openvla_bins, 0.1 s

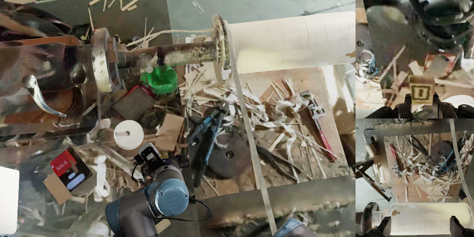R 428 -33 770, -4 -17 98, -100 8 -3, 88. L -44 120 1119, -10 -20 97, -98 18 -7, 33. Camera 1153, 0 -35 -94

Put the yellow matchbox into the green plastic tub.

128 128 128 128 128 128 255 127 106 132 139 125 118 0
